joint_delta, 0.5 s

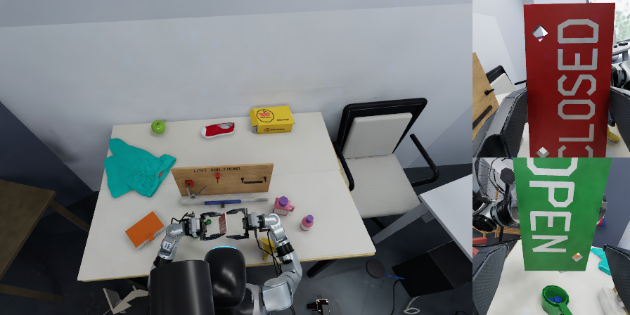R joints -37 -29 11 -3 38 4 72, 252 -3 205, -10 98 16, 97 6 23, 79. L joints -31 40 -4 -19 -46 13 -58, 244 20 238, 4 -99 16, -97 -7 -22, 63. Camera -82 -23 1177, 55 -2 -84, -5 -100 -1

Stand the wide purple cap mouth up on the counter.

R558403429546549493551498 L457506447458648509612489
